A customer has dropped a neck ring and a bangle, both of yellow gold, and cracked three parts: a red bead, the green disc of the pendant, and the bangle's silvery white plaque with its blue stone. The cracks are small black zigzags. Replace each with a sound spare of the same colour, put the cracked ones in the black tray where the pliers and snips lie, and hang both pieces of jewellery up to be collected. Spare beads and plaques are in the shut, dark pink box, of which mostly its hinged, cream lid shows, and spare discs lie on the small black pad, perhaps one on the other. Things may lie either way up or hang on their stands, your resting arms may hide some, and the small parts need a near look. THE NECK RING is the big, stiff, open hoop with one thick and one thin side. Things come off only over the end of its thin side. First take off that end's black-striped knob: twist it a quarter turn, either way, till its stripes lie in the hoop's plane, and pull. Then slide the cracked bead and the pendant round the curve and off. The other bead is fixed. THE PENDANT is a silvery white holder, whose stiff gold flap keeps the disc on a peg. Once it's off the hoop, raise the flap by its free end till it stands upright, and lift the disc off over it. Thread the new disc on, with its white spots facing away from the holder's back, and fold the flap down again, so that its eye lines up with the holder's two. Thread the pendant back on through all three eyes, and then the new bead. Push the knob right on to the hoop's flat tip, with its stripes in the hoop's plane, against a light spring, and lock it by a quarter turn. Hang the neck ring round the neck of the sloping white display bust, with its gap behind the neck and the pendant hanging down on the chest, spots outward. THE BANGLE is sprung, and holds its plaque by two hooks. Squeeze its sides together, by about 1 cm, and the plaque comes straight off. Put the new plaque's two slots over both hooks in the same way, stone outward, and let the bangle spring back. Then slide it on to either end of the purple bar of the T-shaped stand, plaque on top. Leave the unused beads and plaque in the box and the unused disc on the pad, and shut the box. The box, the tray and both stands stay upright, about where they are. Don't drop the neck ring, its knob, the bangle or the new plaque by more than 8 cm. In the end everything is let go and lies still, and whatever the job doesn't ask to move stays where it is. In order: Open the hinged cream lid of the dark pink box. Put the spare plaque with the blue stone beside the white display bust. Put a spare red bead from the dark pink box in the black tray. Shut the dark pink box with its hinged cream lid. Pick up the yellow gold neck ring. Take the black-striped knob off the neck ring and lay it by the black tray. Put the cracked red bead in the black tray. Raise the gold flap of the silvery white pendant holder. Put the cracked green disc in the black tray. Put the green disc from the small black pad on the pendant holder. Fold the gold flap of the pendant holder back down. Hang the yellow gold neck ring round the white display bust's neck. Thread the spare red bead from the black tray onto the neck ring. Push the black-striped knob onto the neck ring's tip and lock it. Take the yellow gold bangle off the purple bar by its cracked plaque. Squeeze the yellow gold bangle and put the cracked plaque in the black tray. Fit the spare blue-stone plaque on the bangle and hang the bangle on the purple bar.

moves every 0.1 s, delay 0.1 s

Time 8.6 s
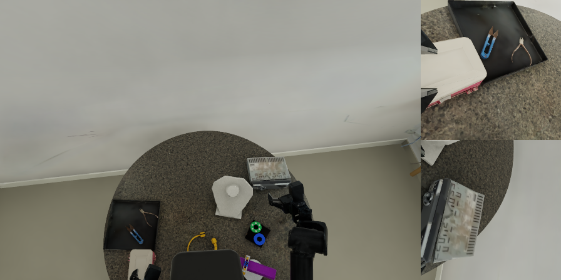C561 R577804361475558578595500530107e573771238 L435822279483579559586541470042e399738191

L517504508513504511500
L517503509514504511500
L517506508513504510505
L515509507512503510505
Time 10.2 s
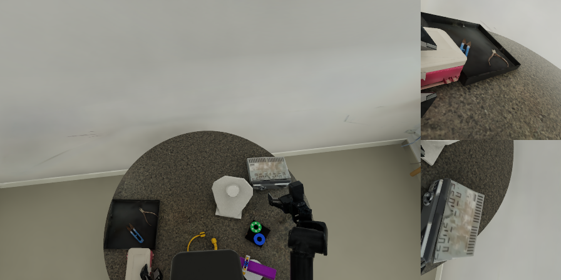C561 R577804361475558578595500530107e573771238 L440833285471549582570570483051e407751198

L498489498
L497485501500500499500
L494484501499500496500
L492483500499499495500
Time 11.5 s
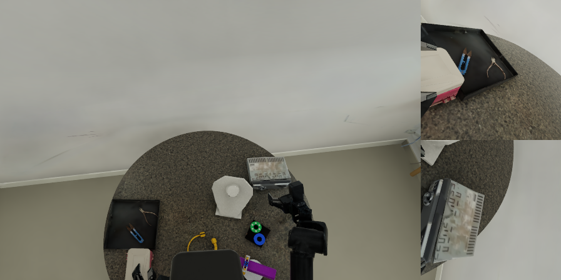C561 R577804361475558578595500530107e573771238 L435821284474555579575563481052e400742194

L512514507499491506513
L508517507499494504507
L501520503499498503500
L498519502
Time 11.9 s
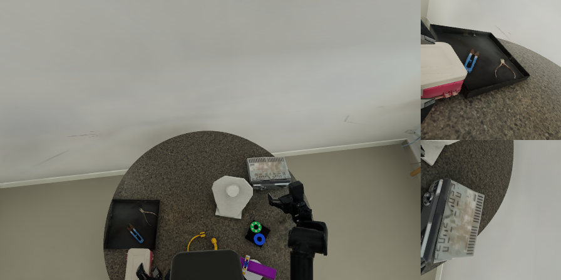C561 R577804361475558578595500530107e573771238 L438828286462554575571569487065e411751195

L494513501
L493506501
L492501501
L492500500
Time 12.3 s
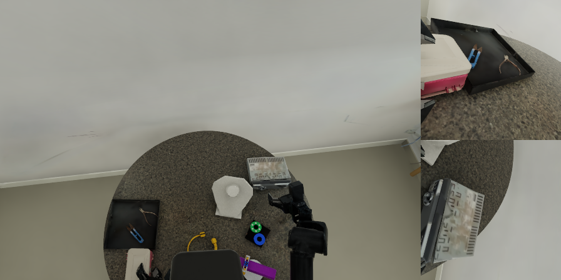C561 R577804361475558578595500530107e573771238 L436832286462554575571569487065e412753196

L495500499
hold
L499496500
L499491500
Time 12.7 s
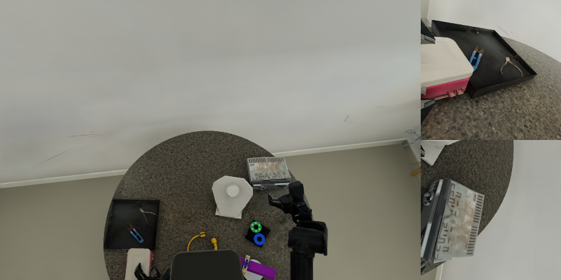C561 R577804361475558578595500530107e573771238 L435831286461554575571569487065e411752196

L499489500
L498488500500499499500
L496487500500499498500
L494486500500500497500
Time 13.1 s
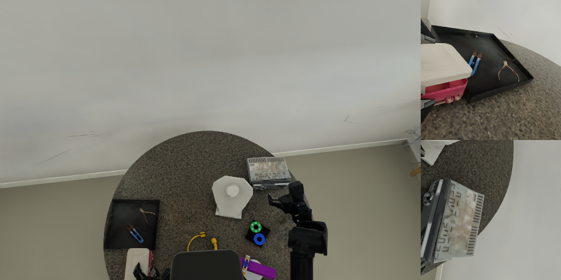C561 R577804361475558578595500530107e573771238 L435827286462554575572568487065e409750195

L493485500499500496500
L492484500499500496500
L494489500
L497496499
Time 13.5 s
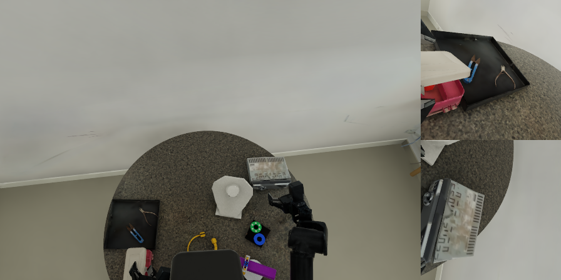C561 R577804361475558578595500530107e573771238 L433821287465557574575564487065e406746193

hold
hold
hold
L488489499498497493500
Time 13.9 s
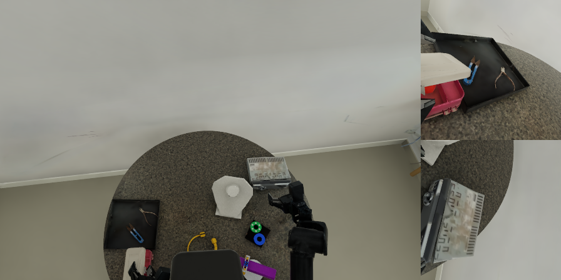C561 R577804361475558578595500530107e573771238 L432821287465557574575564487065e405745193

L477479499496494487500
L466472501496491486500
L464475500495490487500
L460480500495490488500
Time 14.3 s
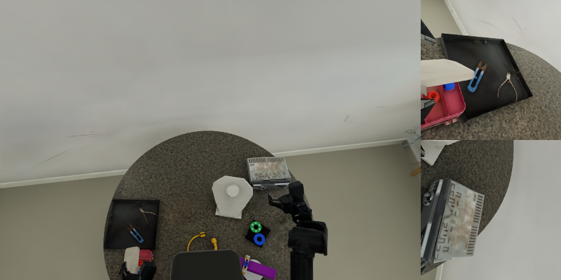C561 R577804361475558578595500530107e573771238 L425814286471568567587548490065e402737188

L459485500495491488500
L469490500496494494500
L468494501496494494500e507499495
L467499500494494489500
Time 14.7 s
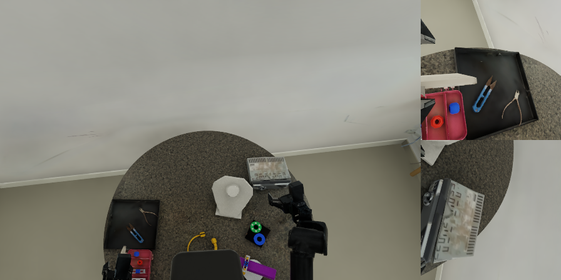C561 R577804361475558578595500530107e573771238 L412810285476578558594533495065e402732184

L468497502497494494500
L480492502494496495500
L494491498488498492500
L503495499490504493500
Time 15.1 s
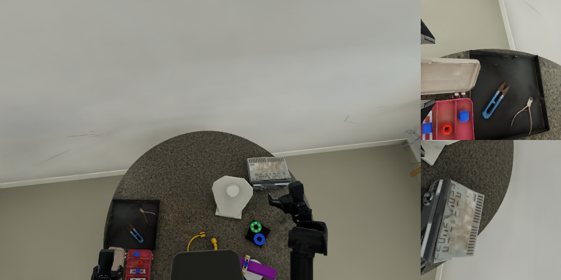C561 R577804361475558578595500530107e573771238 L405810283484587546598519497065e403734185

L515507495493508493500
L516511490494507495500
L518513486493507495485e484491507
L521514486493508494485e482490509
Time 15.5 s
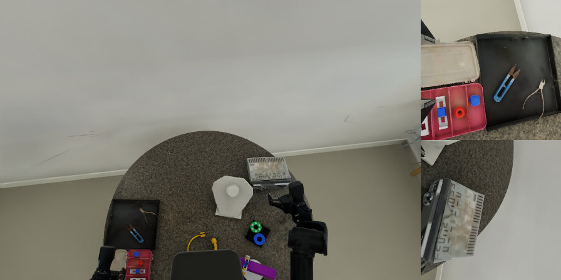C561 R577804361475558578595500530107e573771238 L410812281496592538599510487064e399736190

L518515486493508495489
L512509491496504497500
L509507493497503498482
L510507494497504497483
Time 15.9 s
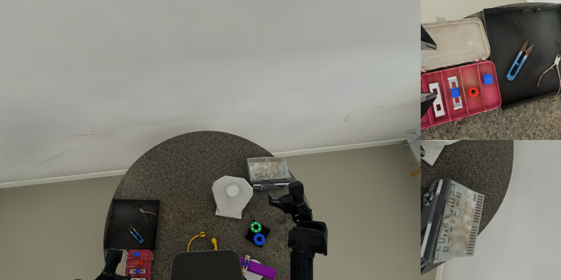C561 R577804361475558578595500530107e573771238 L416816276504595531598503479049e394734192

L510507494496504497488
L507506495497503498500
L506505497498503498500e491495507
L505504497499502498500e490494506
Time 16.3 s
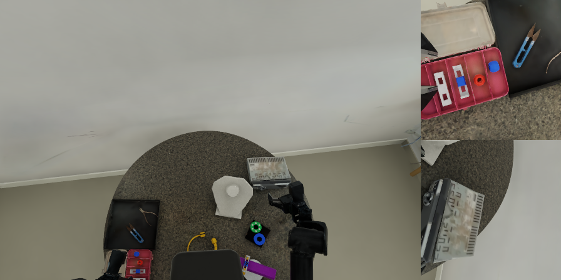C561 R577804361475558578595500530107e573771238 L420818274509596526597498474036e392733194

L504504496498502499500
L505504494497502499500
L505504497498502499500
L504503499
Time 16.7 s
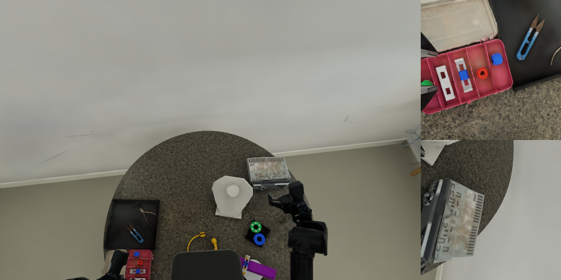C561 R577804361475558578595500530107e573771238 L422820272512597523596496471035e390732196

L502502500
hold
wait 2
L502503504494496499500
L504506508487493498500
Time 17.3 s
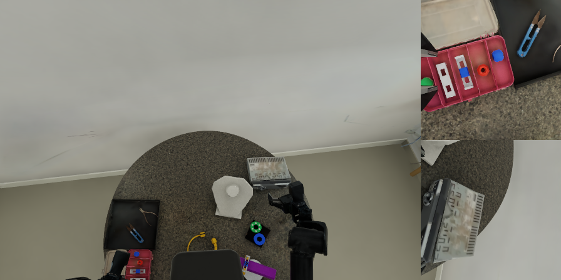C561 R577804361475558578595500530107e573771238 L422821271512597520596494472035e390735199

L506506519486491498500
L507506524487490498500e500534553
L504508520485490498495e481511554
L502509516482490498495e470495556
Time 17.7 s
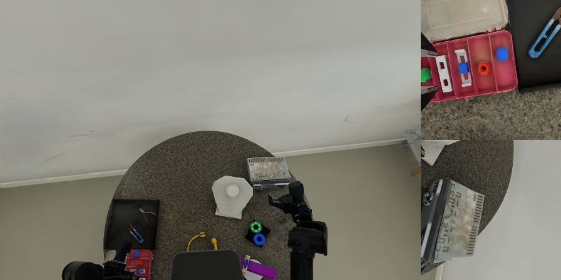C561 R577804361475558578595500530107e573771238 L426823275514599502598487485035e394749212

L501511512483491499494
L501510509486493500500
L503507507490495499500e488492531
L501507505495498500500e490492521
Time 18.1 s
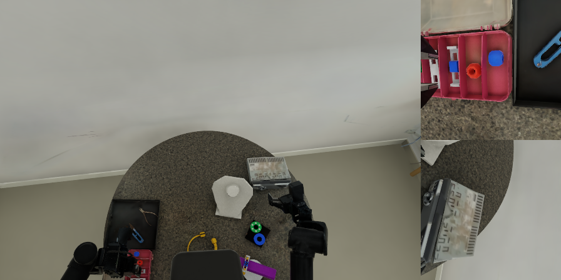C561 R577804361475558578595500530107e573771238 L427826279517597482598483501029e386748230

L499507502498500501500
L501507500498500500500
L501507501
L502507501499499499500
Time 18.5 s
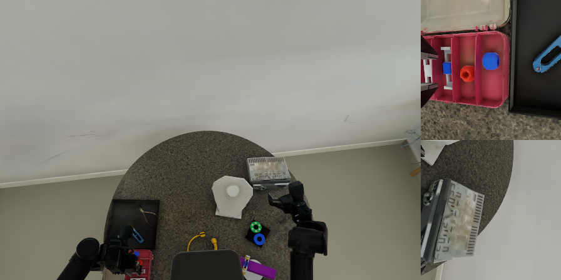C561 R577804361475558578595500530107e573771238 L427829280517596479599483503029e384747235

L502505501e497497506
L501503501e496495506
hold
hold
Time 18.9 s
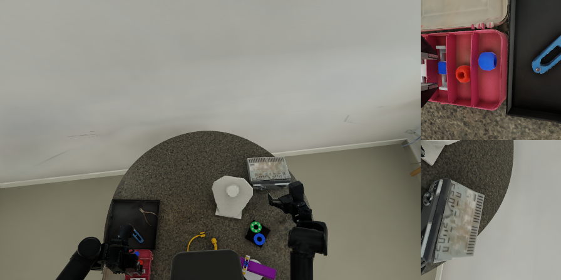C561 R577804361475558578595500530107e573771238 L427831280518596478598483504029e384746236

hold
hold
L500503500
L500505500
L502506500499500500500
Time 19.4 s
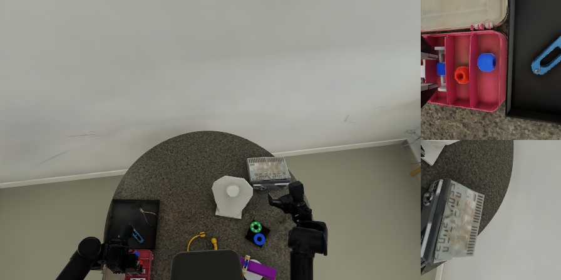C561 R577804361475558578595500530107e573771238 L427831280517596478598483504029e384746236

L502505500
L502503501504500500500
L502502502508500500500e494492488
L502501500510499499500e493489482
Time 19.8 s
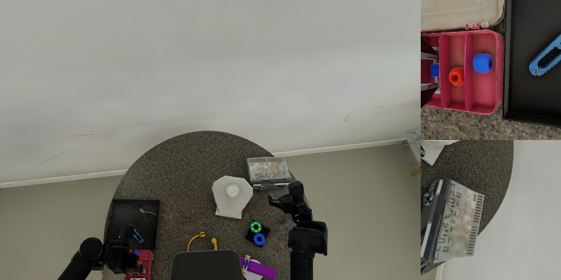C561 R577804361475558578595500530107e573771238 L427833281517597482599483503029e384747235

L499502497510500500500
L500502497509500500500
L501502498509500500500
L501503499506500500500
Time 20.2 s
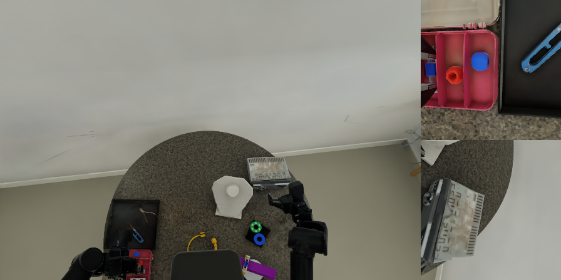C561 R577804361475558578595500530107e573771238 L427834282517598496598483501029e383744228

L501503498
L501505500
L501506501
L502504500
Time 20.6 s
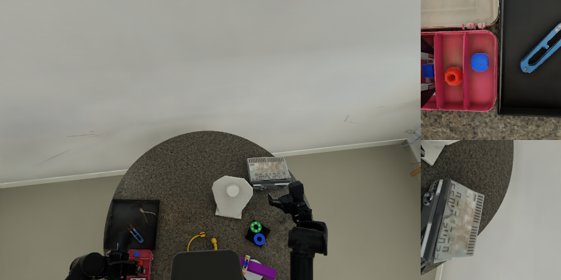C561 R577804361475558578595500530107e573771238 L427836282517599500599483500029e383743226

hold
L501500500500500500471
L501500500500500500471
L501500500500500500482
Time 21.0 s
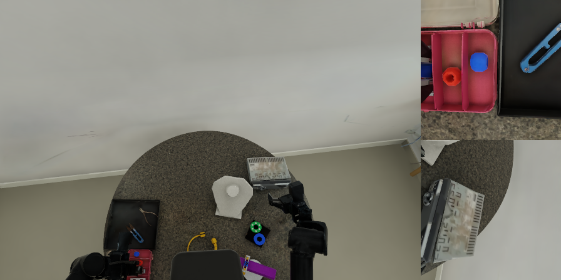C561 R577804361475558578595500530107e573771238 L427837282517599500599483500018e383744226

L501500500500500500484
L501500500500500500484
L501500500500500500484
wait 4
L500489500
L500477500
L506475510501499500490
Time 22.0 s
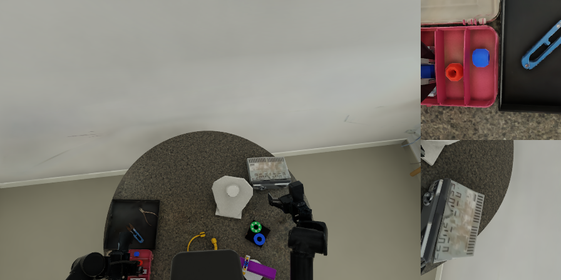C561 R577804361475558578595500530107e573771238 L428834282518598499598482501017e383744226

L515478519501498500490
L523488527501497500490
L526496530501497500490
L526500528501497500490
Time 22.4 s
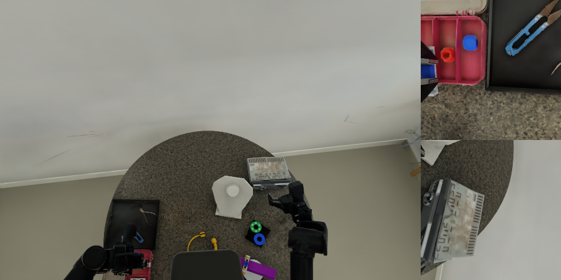C561 R577804361475558578595500530107e573771238 L435827288517599500598483504017e384746230

L526500529501497500490
L526500529501497500490
L526500528501497499490
L526500528500497499490
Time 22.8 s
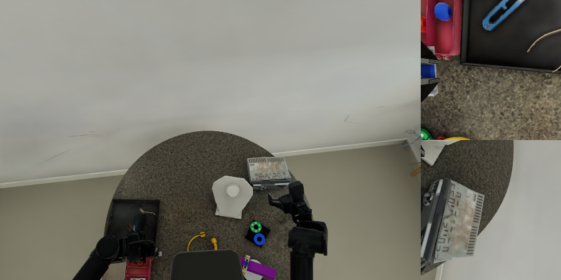C561 R577804361475558578595500530107e573771238 L445828298517599501598483508017e392755238

L526500528500497500490
L526499528501497500490
L526499528501497500490
L526500528500496500490e515505528
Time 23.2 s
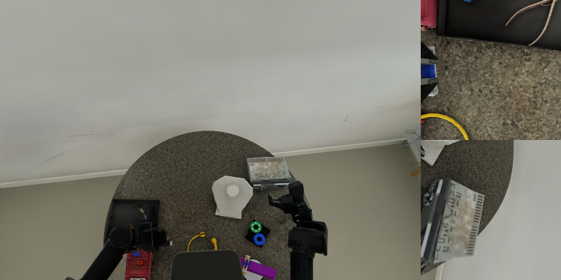C561 R577804361475558578595500530107e573771238 L456828309517599501598483512017e400761247

L526500528500497500490e513502529
L524500527501498500490
L526500528501497500490
L524500527500496501490
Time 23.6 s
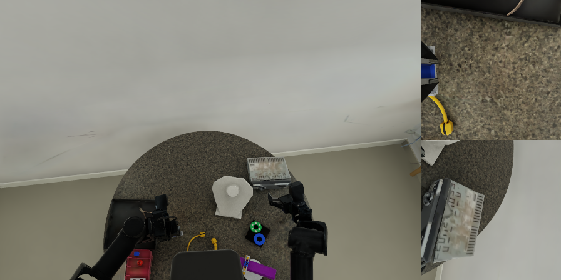C561 R577804361475558578595500530107e573771238 L466828319517599502597483517017e408763257

L525500527500497500490e518499527
L525500528501497500490e517497528
L525500529501497501490
L518500519
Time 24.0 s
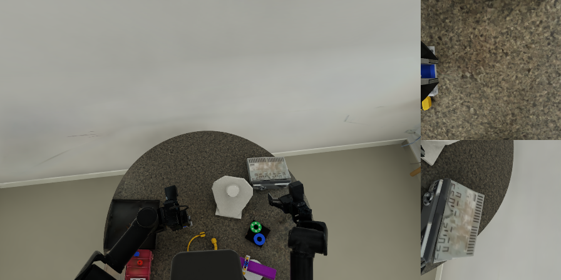C561 R577804361475558578595500530107e573771238 L477829329517599503596483521017e416763267

L517505519500498500490
L517510522500497500490
L519508520e515492522
L511512514500498500490e508492518
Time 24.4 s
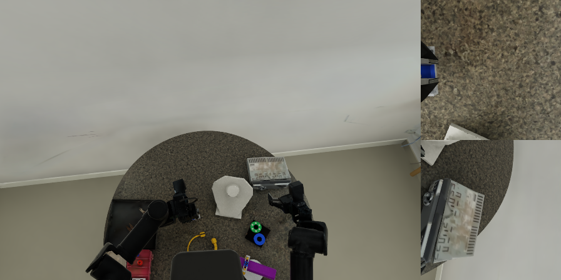C561 R577804361475558578595500530107e573771238 L485831336517598503595483524017e424763274

L504517509
L502517506
L502513504
L501510503
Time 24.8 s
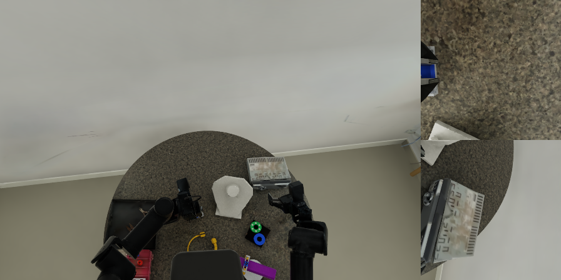C561 R577804361475558578595500530107e573771238 L488837340517598504595483526017e427761279

L499509502
L499507501
L499507501
L499507501e497496505
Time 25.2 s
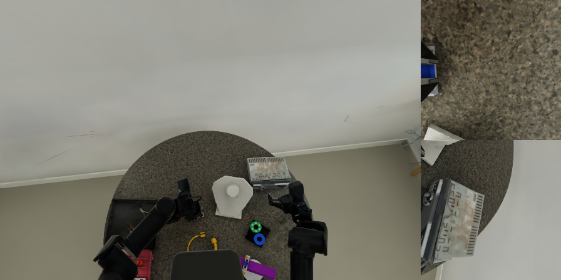C561 R577804361475558578595500530107e573771238 L488841340517599504595483526017e429760280

L499507501e496496506
L496505502
L497503501
L497501501
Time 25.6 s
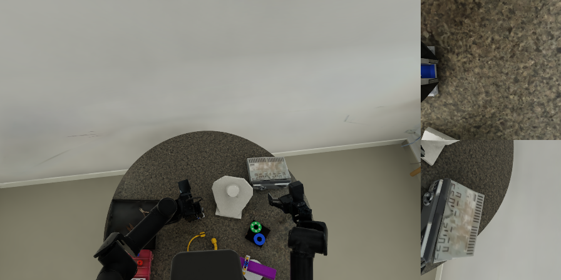C561 R577804361475558578595500530107e573771238 L488843340517599503595483525017e429759281

L498500501501499501514
L498500501501499501514
L498501500500500500512
L497501501
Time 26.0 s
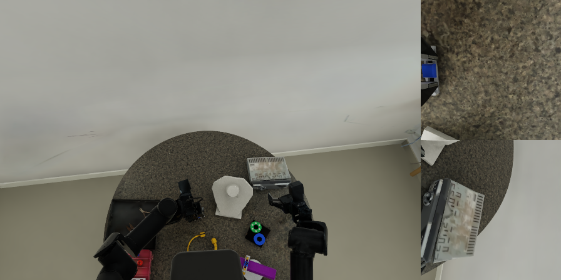C561 R577804361475558578595500530107e573771238 L488843340517599504595483526027e428759281

L498500501
hold
hold
hold
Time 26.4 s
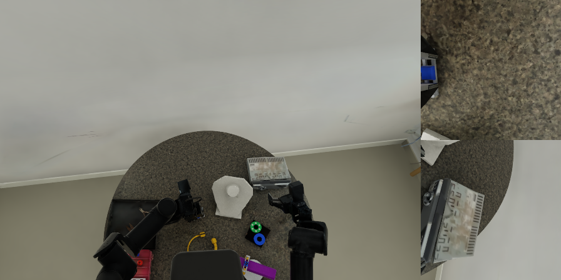C561 R577804361475558578595500530107e573771238 L488843340516599504595483526029e427759281

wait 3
L496484499
L493468497
L488462492502501499500
L484465486503502499500
L477478479503503500500
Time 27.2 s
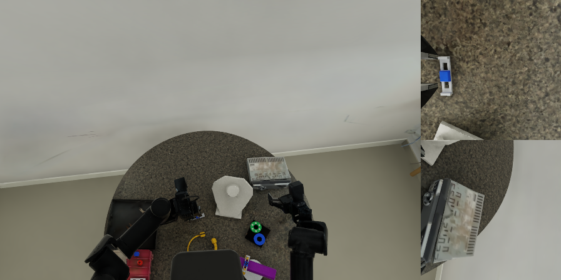C561 R577804361475558578595500530107e573771238 L484831338516599505595483525029e421760277

L475489477503504500500
L473495474502504500500
L484497483
L483500483501502500500
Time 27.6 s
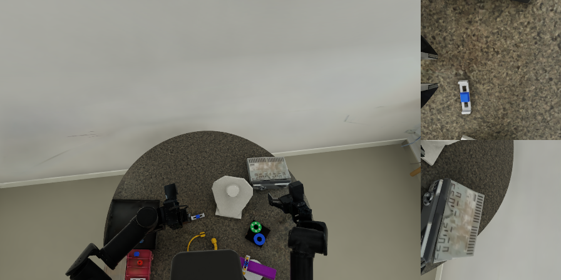C561 R577804361475558578595500530107e573771238 L474827330516598508597483520029e408759268

L479500479503503500500e472490483
L471501474503503501500e466486478
L472501472502504501500
L472502473502504501500
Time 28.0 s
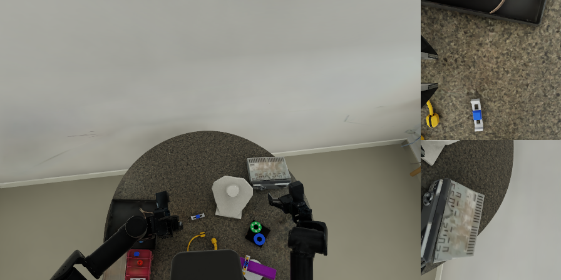C561 R577804361475558578595500530107e573771238 L465826322516598511597482515029e398755261

L471501474503504501500
L472501473503504500500
L472501473502504500500
L471501473502503501500
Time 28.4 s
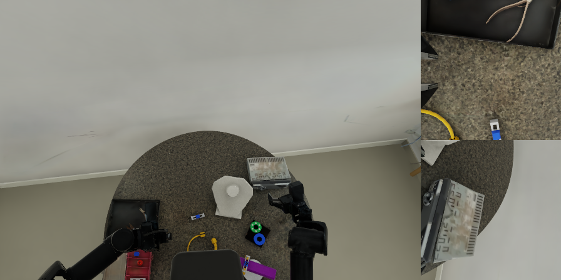C561 R577804361475558578595500530107e573771238 L454826312517597515598482509029e387748252

L472500474503503501500
L472501472502504501500
L472501472502504501500
L473501474502503501500
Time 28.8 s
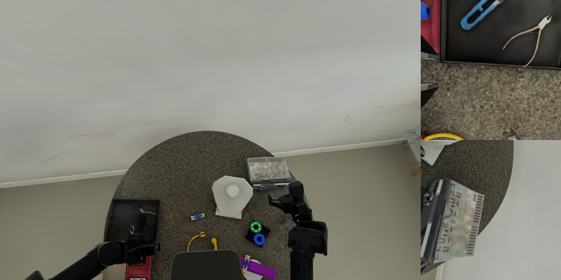C561 R577804361475558578595500530107e573771238 L442826303517597519598482503029e377737244

L477501476502503500500
L481501480501503500500
L484501483e493481493
L488501488501502501500e495486494
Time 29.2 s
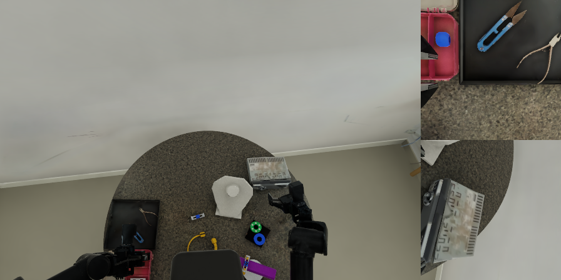C561 R577804361475558578595500530107e573771238 L434826295517596521598483499029e371725240

L493501492
L496504493
L497506496
L496507495
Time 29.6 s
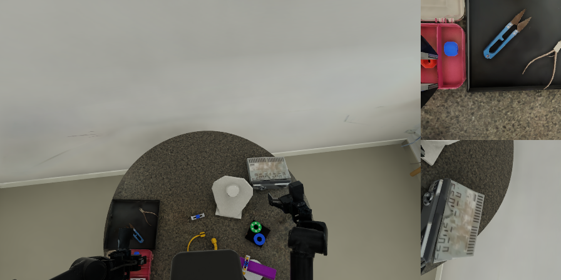C561 R577804361475558578595500530107e573771238 L431827292517596522599483497029e370722239

L497506495
L497506495
L497507496
L498506496500501500500
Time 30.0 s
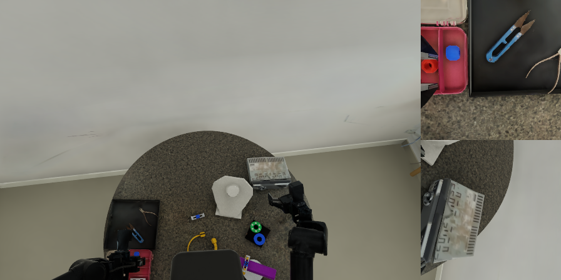C561 R577804361475558578595500530107e573771238 L429829291517596522599484497029e370722239

L500504497
L501502497
L501501498
L501501498
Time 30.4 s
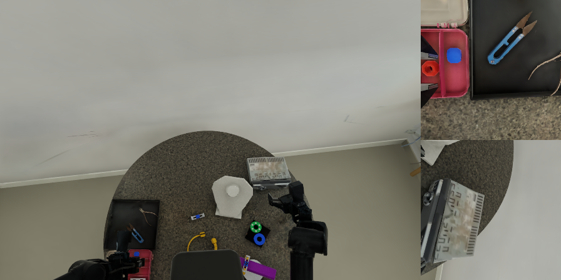C561 R577804361475558578595500530107e573771238 L429830291517596522599484496029e370722238

L501501498
L501501498
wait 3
L500490500
L500481499
L497483495495500500500
